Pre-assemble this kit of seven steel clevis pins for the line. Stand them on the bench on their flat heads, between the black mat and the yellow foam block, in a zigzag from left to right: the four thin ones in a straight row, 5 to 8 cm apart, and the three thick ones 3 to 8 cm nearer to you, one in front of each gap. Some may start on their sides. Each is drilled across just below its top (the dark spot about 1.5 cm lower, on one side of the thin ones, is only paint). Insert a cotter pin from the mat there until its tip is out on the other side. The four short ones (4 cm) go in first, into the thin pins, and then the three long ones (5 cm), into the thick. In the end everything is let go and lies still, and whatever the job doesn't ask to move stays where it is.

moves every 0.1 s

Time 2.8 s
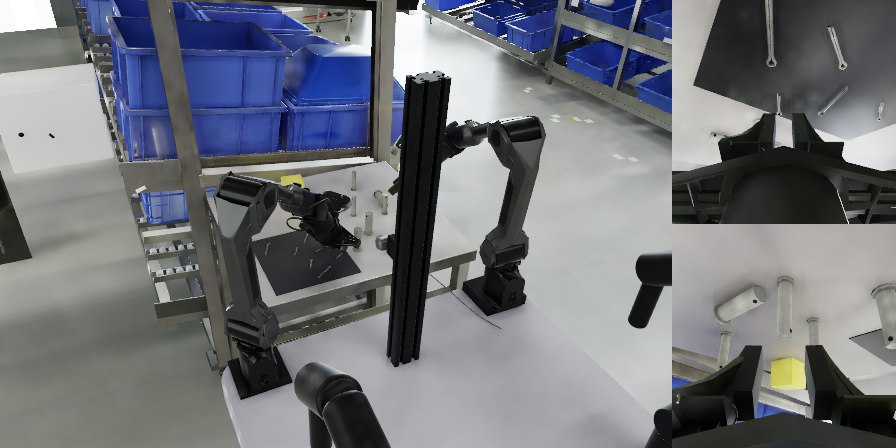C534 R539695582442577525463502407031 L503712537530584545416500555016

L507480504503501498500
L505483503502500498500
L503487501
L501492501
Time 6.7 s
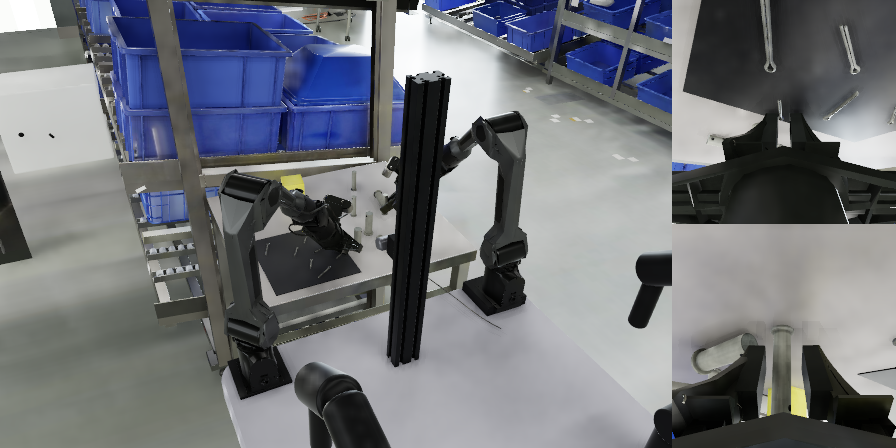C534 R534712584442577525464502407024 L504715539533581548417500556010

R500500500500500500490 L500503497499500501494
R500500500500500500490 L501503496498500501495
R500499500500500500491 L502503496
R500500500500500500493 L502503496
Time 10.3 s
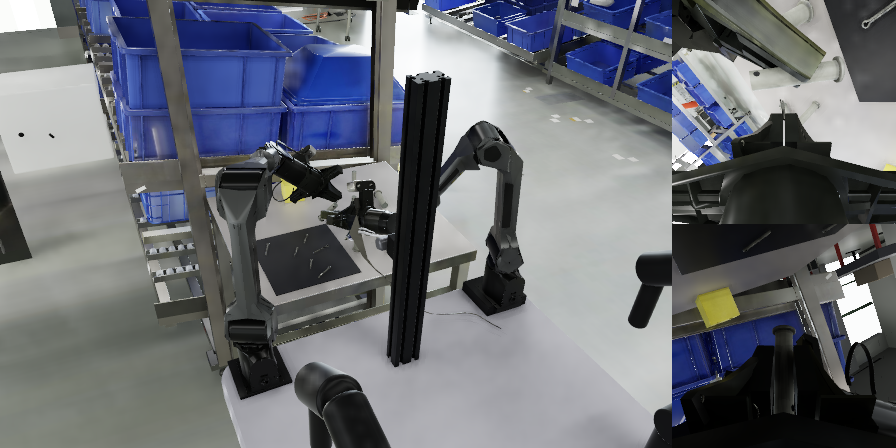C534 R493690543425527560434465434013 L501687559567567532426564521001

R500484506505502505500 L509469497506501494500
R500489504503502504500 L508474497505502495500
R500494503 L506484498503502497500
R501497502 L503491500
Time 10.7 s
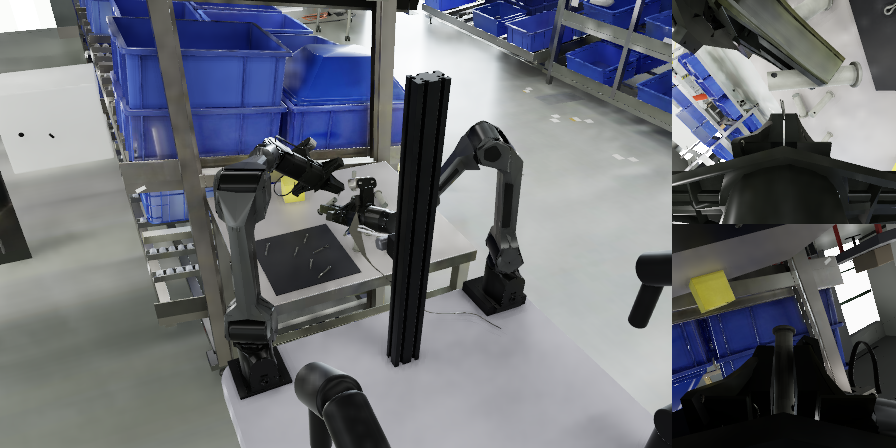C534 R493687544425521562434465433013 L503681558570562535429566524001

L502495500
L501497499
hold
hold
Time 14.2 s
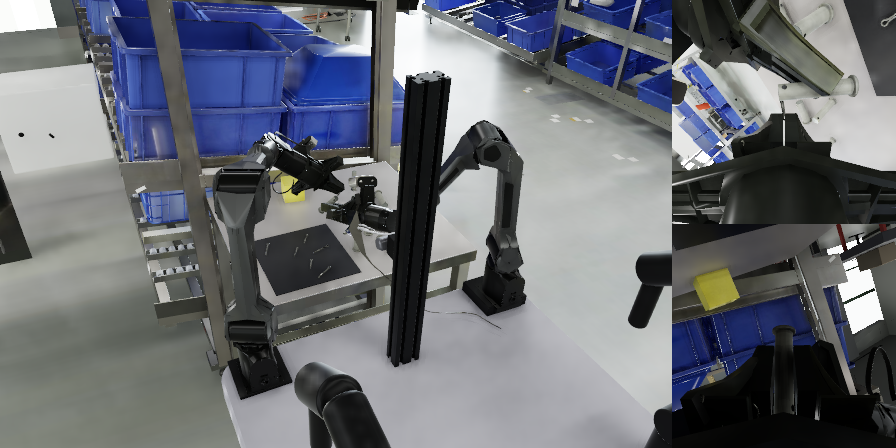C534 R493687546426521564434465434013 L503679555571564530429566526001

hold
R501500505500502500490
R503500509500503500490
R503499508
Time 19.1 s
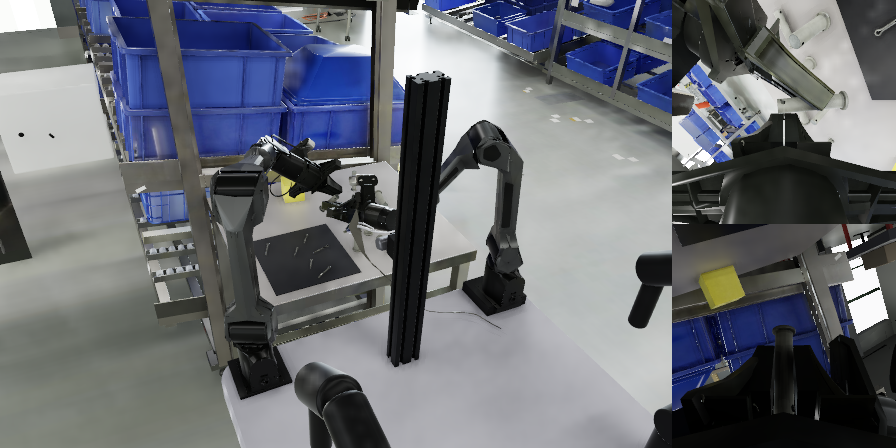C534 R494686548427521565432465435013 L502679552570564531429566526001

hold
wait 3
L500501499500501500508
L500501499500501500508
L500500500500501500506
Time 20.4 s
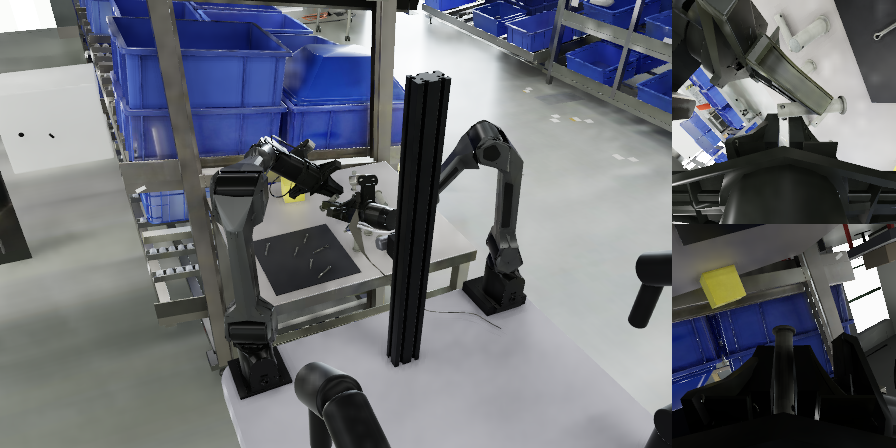C534 R494686548427521565432465436013 L502680551571564530429566526009

L495494503
L490491505501499501500
L475487502504497504500
L461484499506495506500
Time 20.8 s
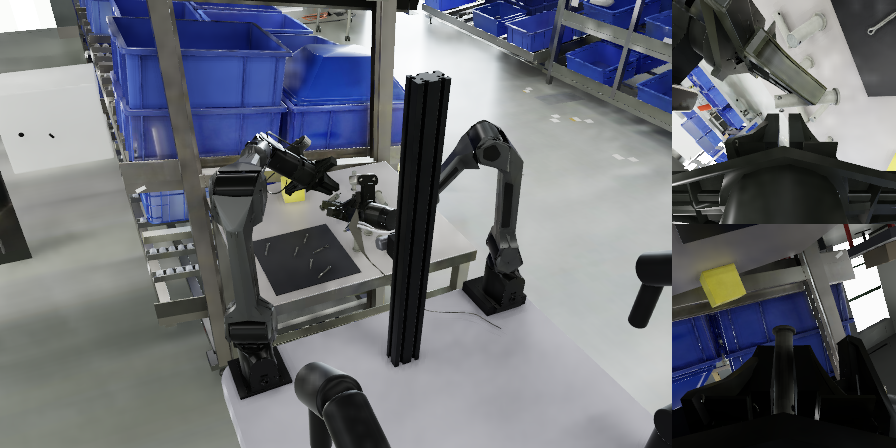C534 R494686548427521566432465436013 L497677552570564531429565527009

L445481489510493510507
L435481480512492514507
R491501497499498500490 L432486469513491517500
R483502496497496500490 L432492463512491519500
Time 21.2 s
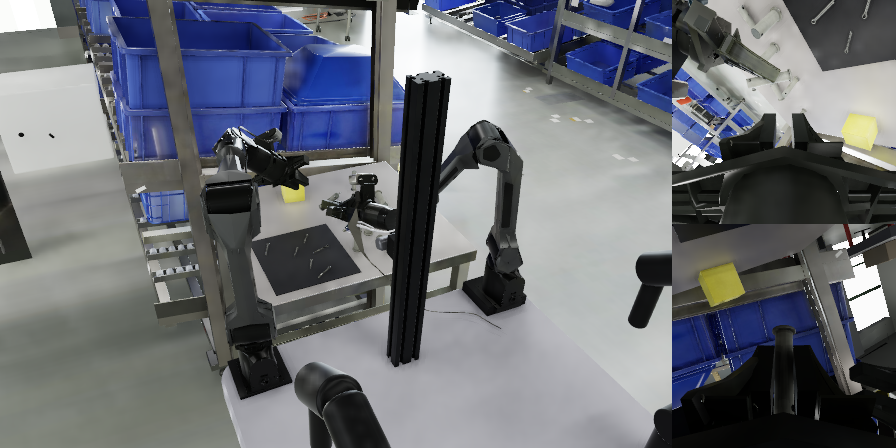C534 R494686548427521566432465436013 L480670546560567544420553528015

R464503491495491498490 L436498459510490520500
R448505487493486497490 L440502457509490520500
R433505484492481495490 L445506455507489521500
R426505482492479493490 L449510454505489522500
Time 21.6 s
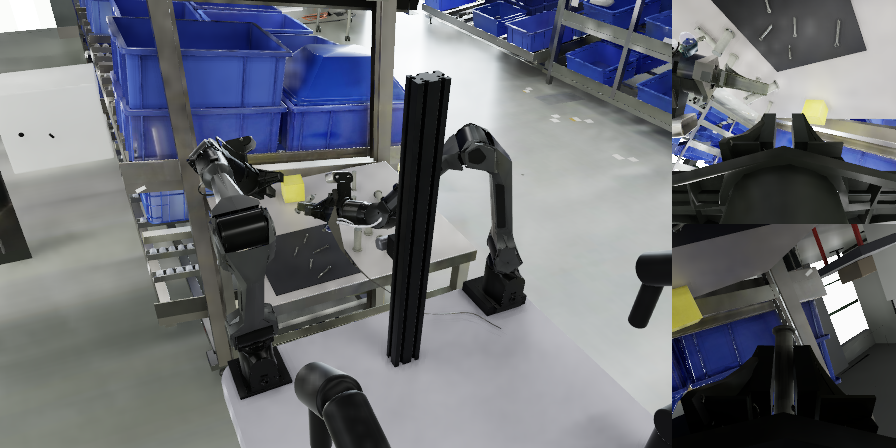C534 R479686546421525555439461430013 L460667530540572557408531525015

R425504484494477490490 L455514455503489521500
R426502486495476489490 L459516456501489521500
R433502495499476485490 L467517464500490517500
R440502502501476483490 L473516472499492514500
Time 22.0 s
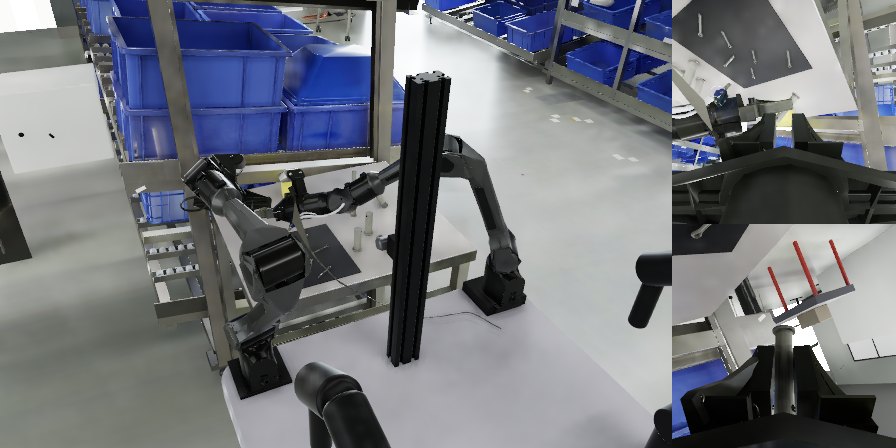C534 R449690542413540529456464418013 L448670512516576564402507516015

R456504518505479479490 L480514485498494509500
R468505530508482476490 L484511494498495506500
R489505545509489474490 L487509501498496503500
R503504554510495473490 L488508504498496501500
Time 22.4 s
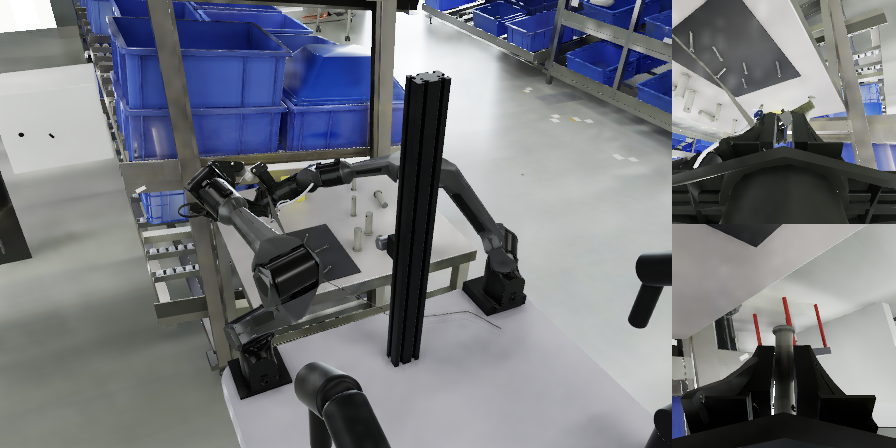C534 R438697551420558517467481408013 L447671508510576564401501514015

R516500553508500476490 L488508505498496501500
R523496549507503480490 L488508505498496501500
R521493534504504487490 L488508505499496500500
R517490522501504492490 L490505505
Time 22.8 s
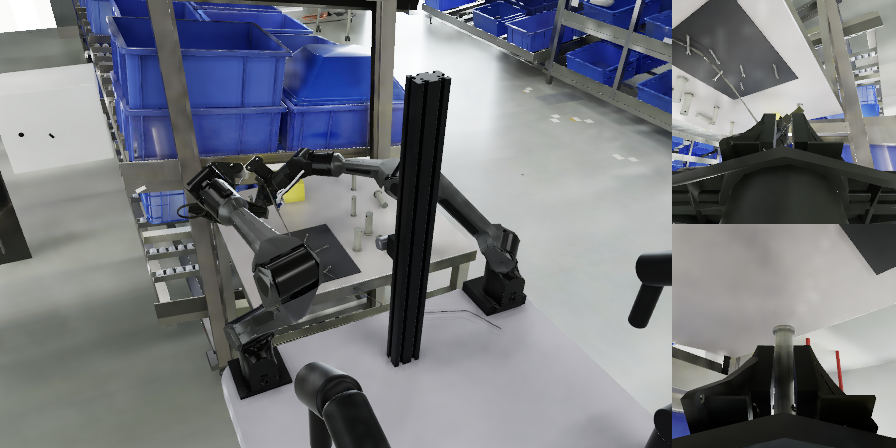C534 R443704570439576525464501407013 L446672508508577563401500513015

R510489509499503497490 L493503505
R506488501 L496502504
R504487498 L498502503
R503488497498501502490
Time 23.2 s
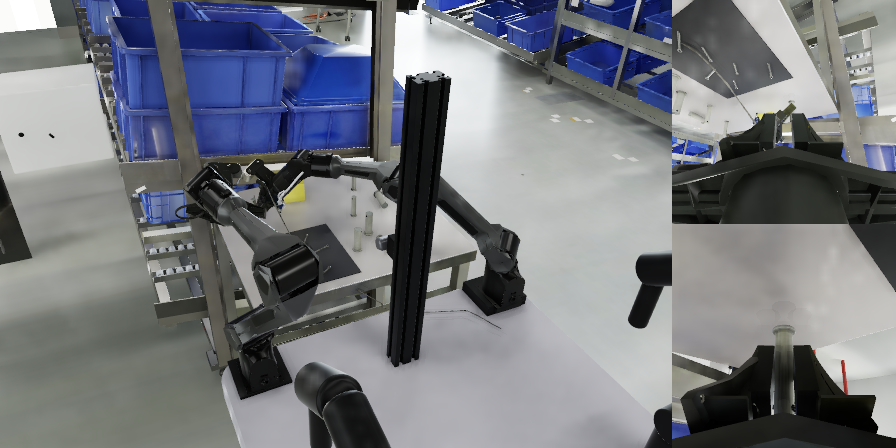C534 R444707572442578526463503407013 L444672509507577564401499511015

R503489497498501503490
R502490497498501503490
R502489497498501503490
R502487498498501503490
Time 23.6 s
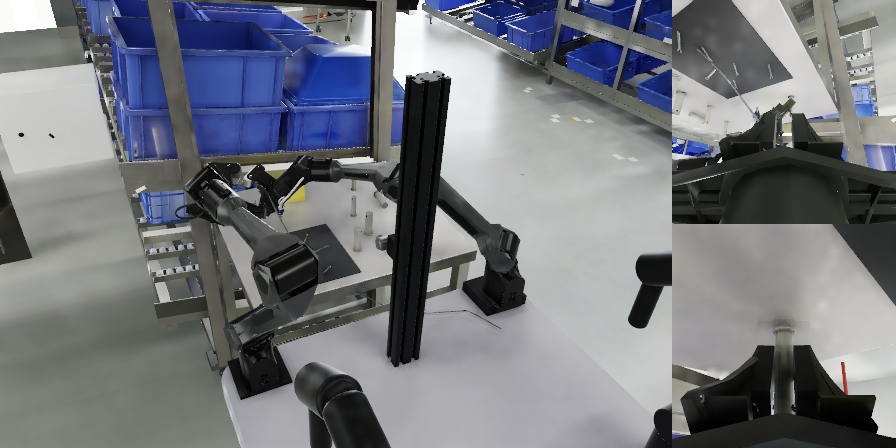C534 R444711572443578526463503407013 L444672509507577564401499511015

R502486498498501503490
R502487498498501503490
R502486497498501503490
R504487497498501502490
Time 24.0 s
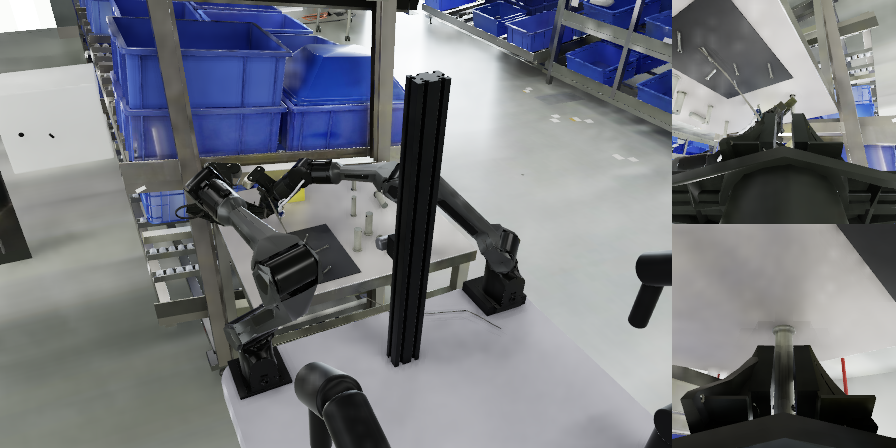C534 R443712572441576526463503407013 L444672509507577564401499511015

R505487496
R506486496497501500490
R506487496497501500490
R506487496497501500490
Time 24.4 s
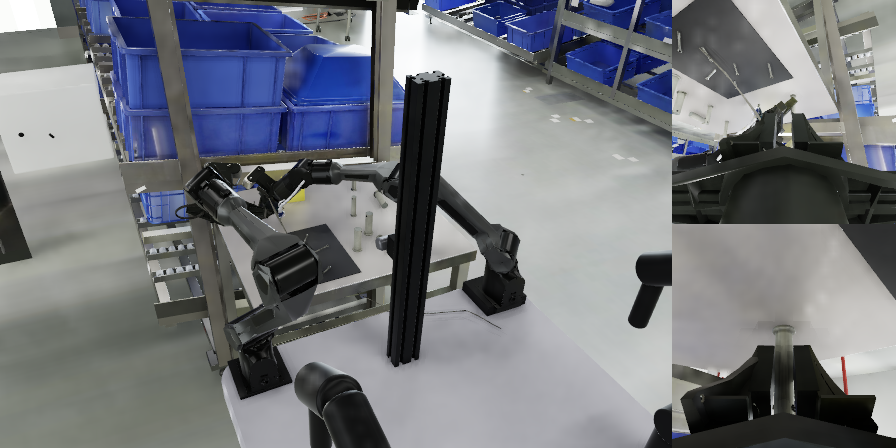C534 R443712572440576527463503407013 L444672509507577564401499511015

R506487496497501500490
R505487497497501500490
R503488498
R501489499
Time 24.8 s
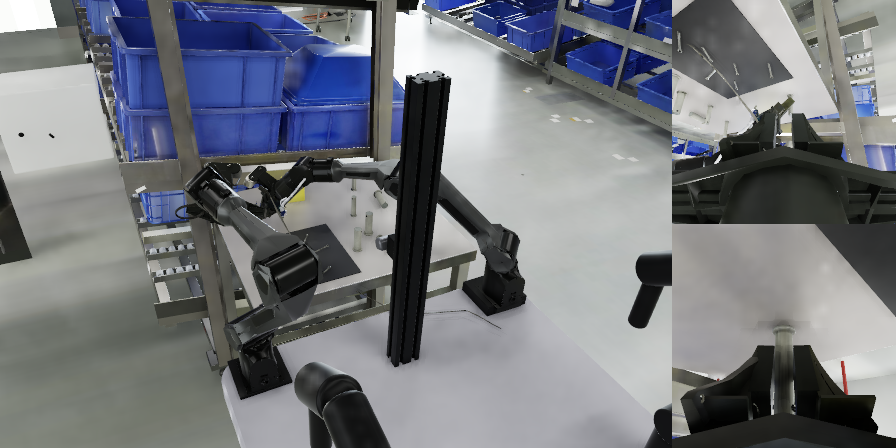C534 R445711571442577525462502407013 L444672509507577564401499511015

R499490501
R499494501
R499497501
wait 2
R499498500
R499498500
R499498500
R499498500
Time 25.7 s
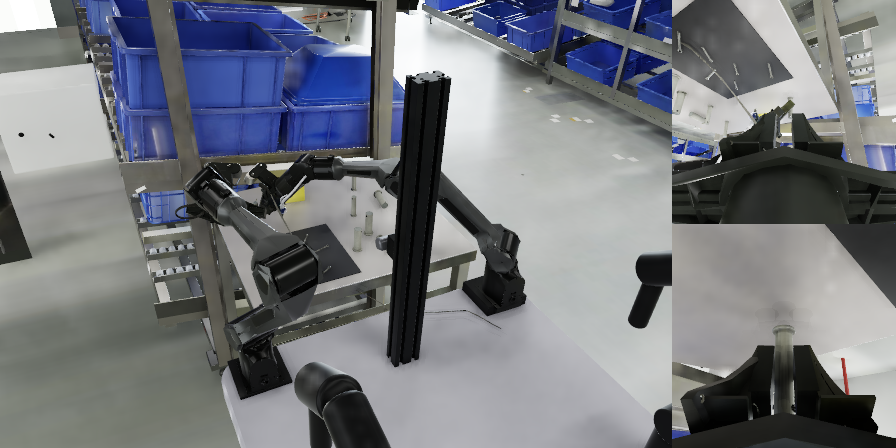C534 R445709571441577525462501408013 L444672509507577564401499511015

hold
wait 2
R499498500
R499495500
R497494501504497502490
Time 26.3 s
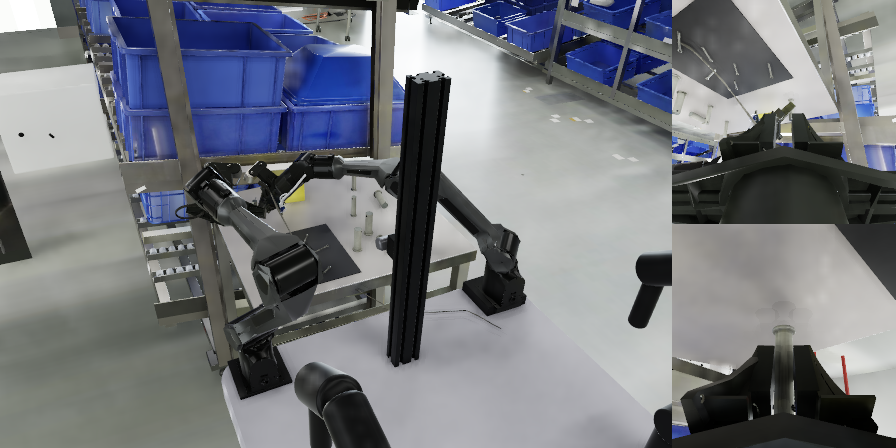C534 R445708571441576525462501408013 L444672509507577564401499511015

R496494502508495503490
R493494504515491507490
R491494505521487510490
R493493504528485512490
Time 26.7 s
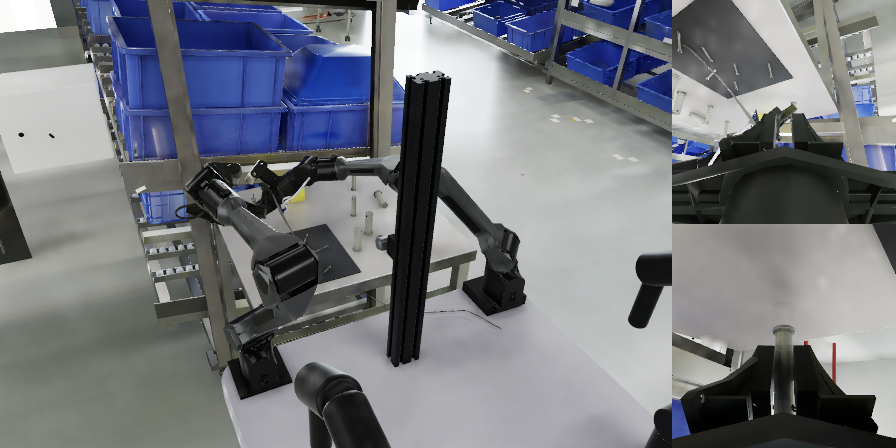C534 R443706572434570529468509406013 L444672509507577564401499511015

R495491503532484513490
R500488499533485514490
R502484496533485514490
R505484494529488513490
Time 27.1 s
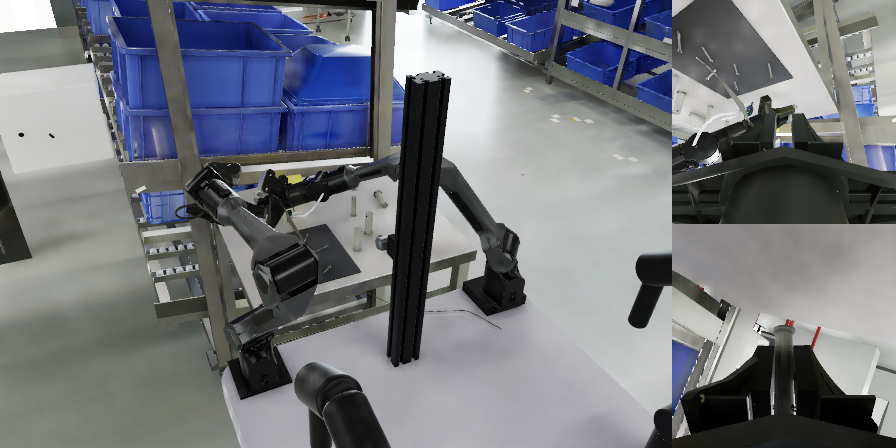C534 R444703571420548535484540410013 L444672509507577564401499511015

R507484495525491511490
R505487496516495509490
R502491498510497507490
R500494499506499505490
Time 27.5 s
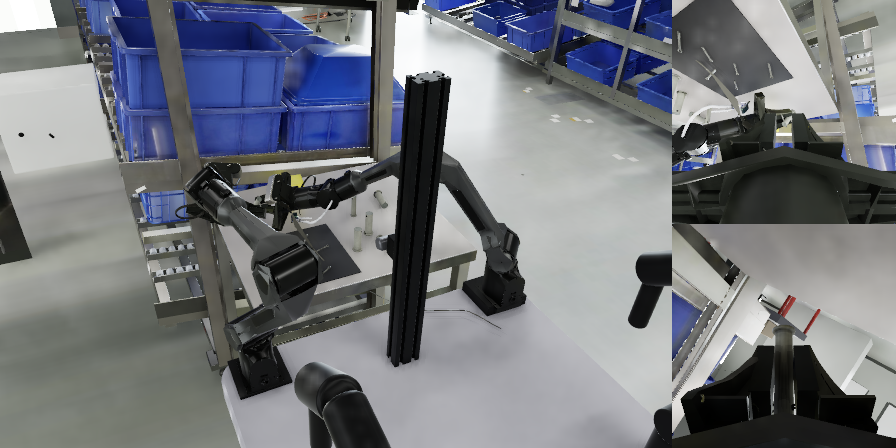C534 R445700570414536537487554417013 L444672509507577564401499511015

R500497499503499503490
R500498500502500502490
hold
hold
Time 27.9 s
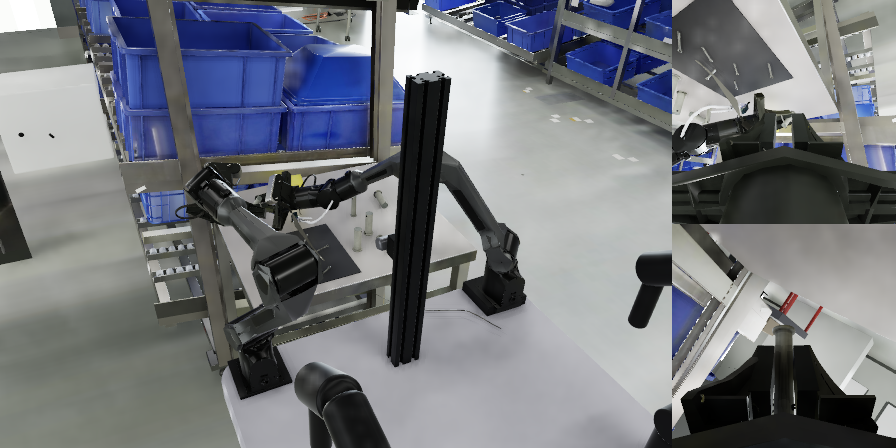C534 R446699570414535537487555418013 L444672509507577564401499511015

hold
hold
hold
hold
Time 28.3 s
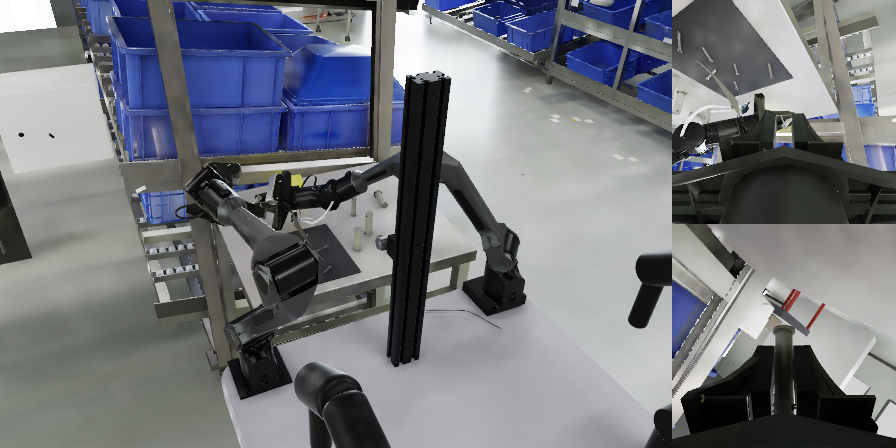C534 R445699570413533538486556418013 L444672509507577564401499511015

R500502499
R500503499
R497504500496501499490
R494505502493502497490
R490507504484505494490
R487510505476507491490
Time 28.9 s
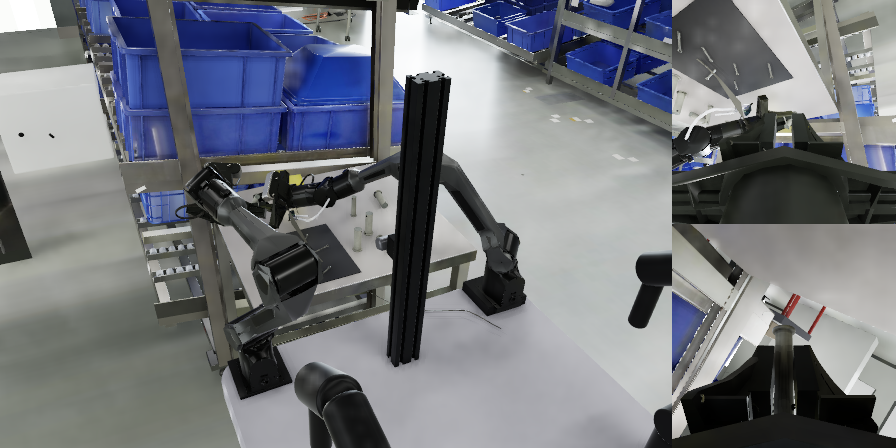C534 R443699572416538537484549414013 L444672509507577564401499511015

R490511503468511488490
R494512500464514485490
R503512497465516484490
R510511494467516483490
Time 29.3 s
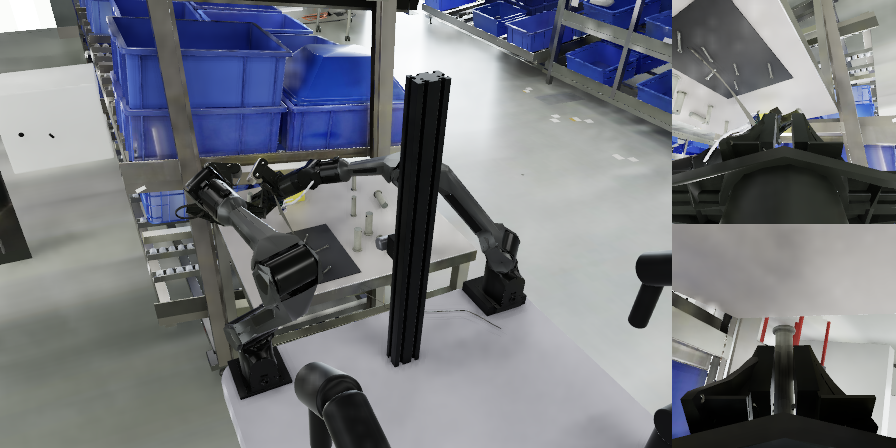C534 R441701573427561531473517405013 L444672509507577564401499511015

R513514493475513486490
R513516493481511488490
R510519495489507492490
R507520497493504494490
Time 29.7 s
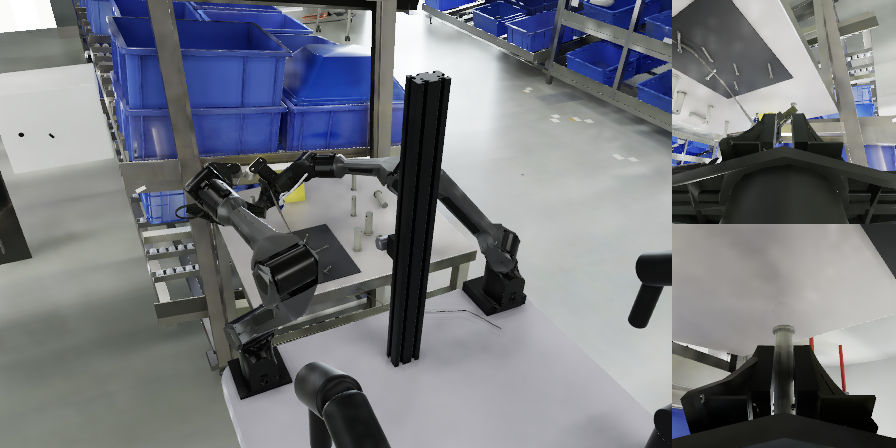C534 R443705572437573527463502407013 L444672509507577564401499511015

R505516497497501496490
R504514497498500496490
R504509498499500496490
R504506498499500497490
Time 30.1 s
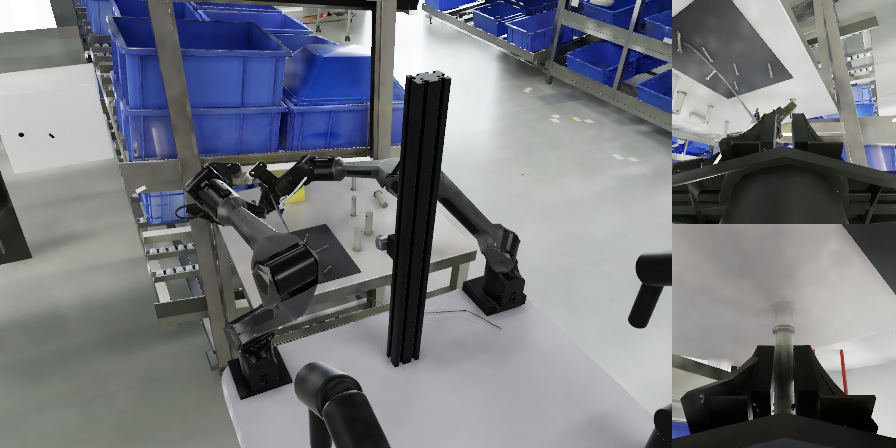C534 R444708571438574526462501407013 L444672509507577564401499511015

R504504498
R503503498
R503503498
R504503498
R503503498
R503503498
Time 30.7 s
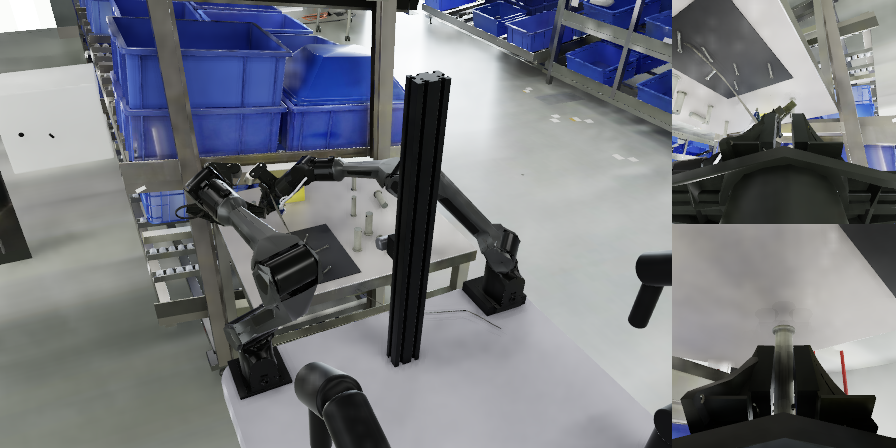C534 R444709571439575526462501407013 L444672509507577564401499511015

R503502498
R501501499
hold
hold
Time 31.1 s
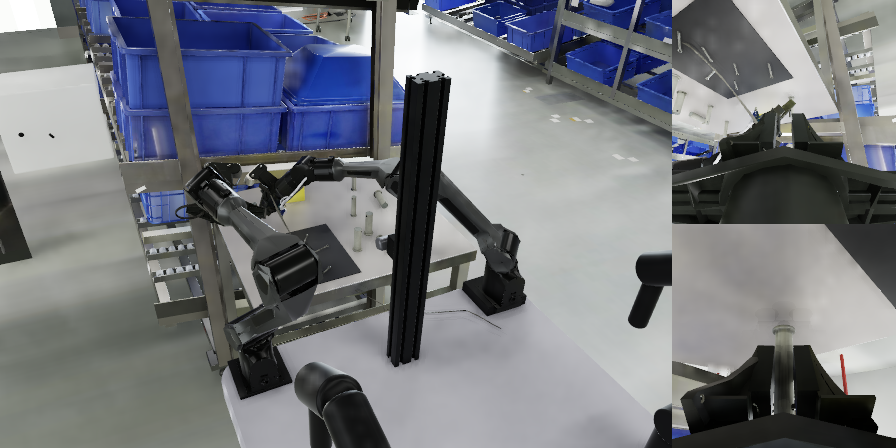C534 R444710571440576525462501407013 L444672509507577564401499511015

hold
hold
R500500501 L499504500497499500500
R500501501 L499509500495497499500
R500502501 L496519502491493498500
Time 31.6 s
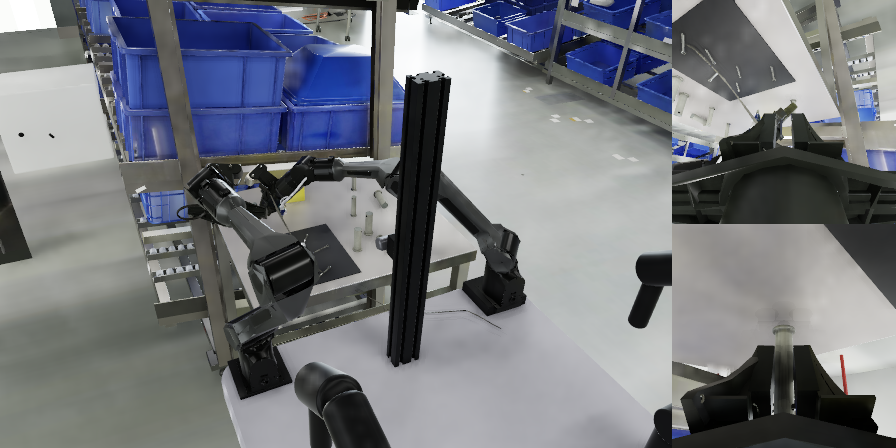C534 R444710571440576525462501407013 L445674510508579561401502510015

R500504501 L494527503487490499500
R500505501 L494534507486487501500
R500506501 L494536510486485504500
R500505501500500500519 L496533515490485507500
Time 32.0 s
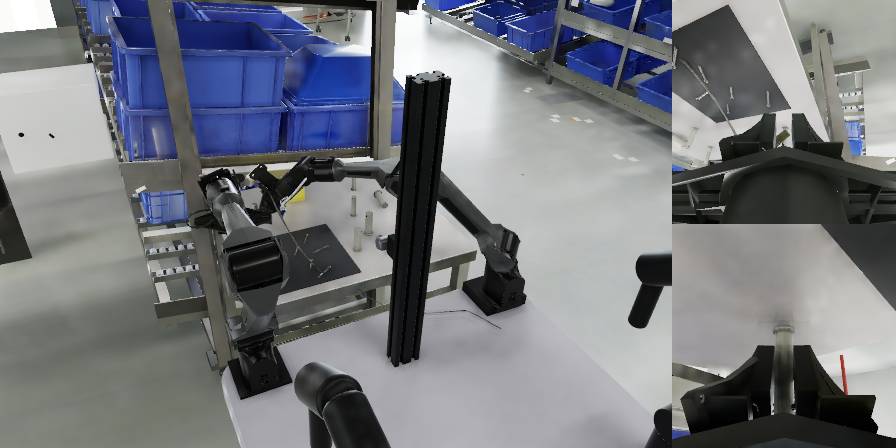C534 R445710571440576525462501407015 L445686512503588548400504498015

R499505501500500500519 L498529520494487510500
R499504501500500500513 L506523526500491511500
R500504501 L512518530504494512500
R500503501 L524512533510498511500
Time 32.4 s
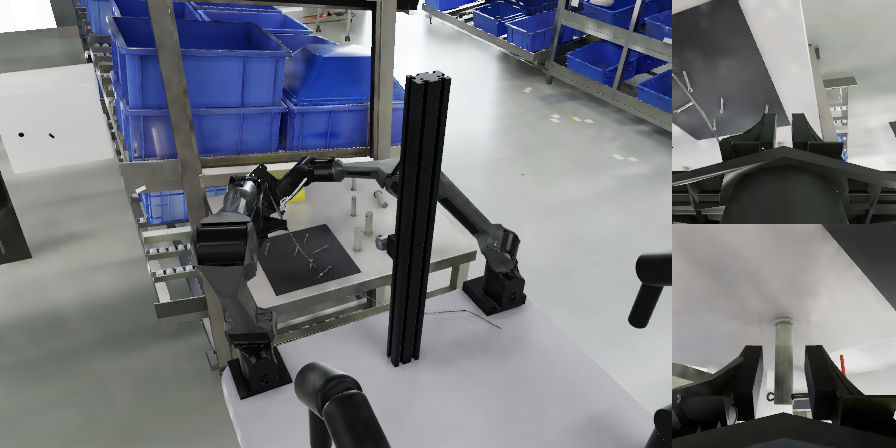C534 R444710571440576525462501407030 L451697520493590543401497488015

R501503500 L532509534513502510500
R505498499 L543507531516506507500
R509493498 L550506529517509504500
R520485499500503500500 L551508522516511501500
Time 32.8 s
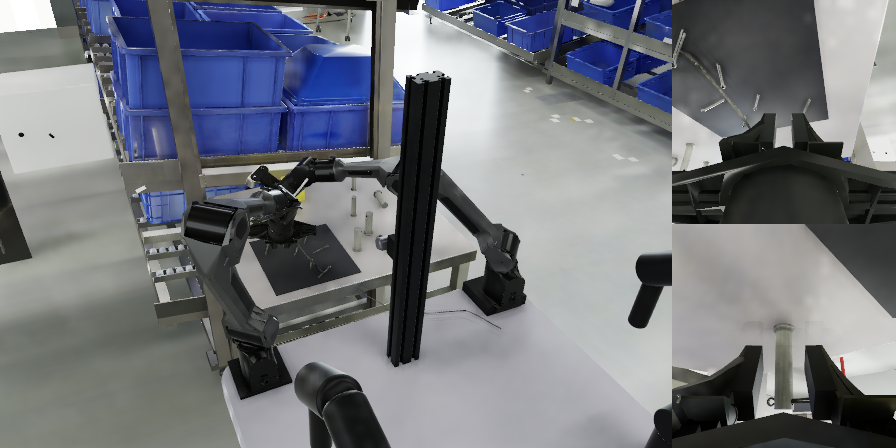C534 R446711570441577525462501407030 L466702527491585552401496491015

R528477501500505500500 L549511516515512499500
R541476508499510499500 L538513509512511500500
R551479515498514498500 L529513505509510500500
R564485521498518496505 L516506504507508501500
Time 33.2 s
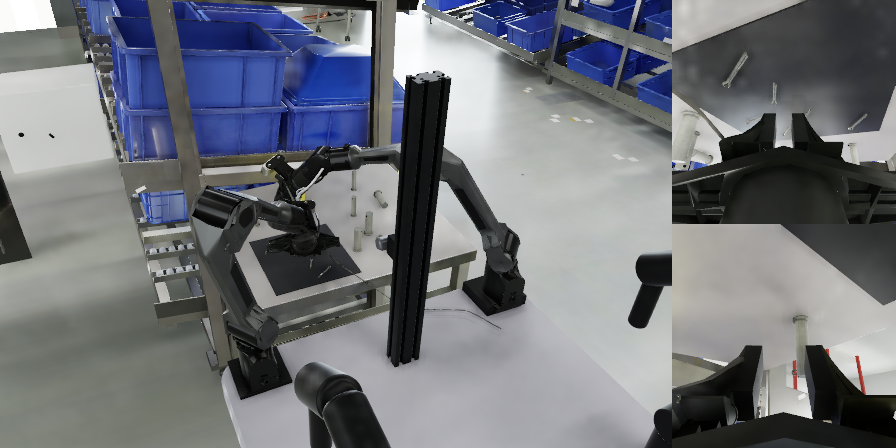C534 R459702571444578529452499412032 L482710529502580560400502499015

R571491524497521495505 L508501504506507502500
R576495521498522495500 L501495505505506504500
R579499518498523496500 L497492505505505505500
R581503514498522496500 L495491505505504506500
